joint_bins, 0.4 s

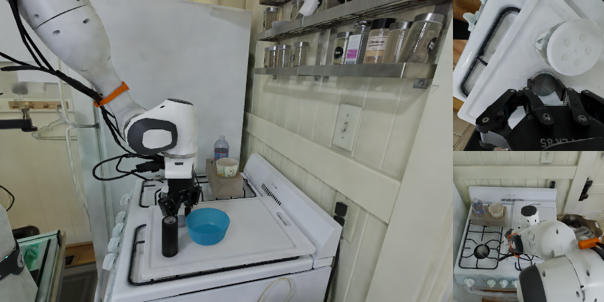R joints 10 -2 -7 -152 -1 150 70, 421 23 81, 0 0 -100, 92 39 0, 44. Camera 246 -548 498, 46 83 -32, 88 -46 6

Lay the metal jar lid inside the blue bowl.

128 126 128 128 128 126 128 9
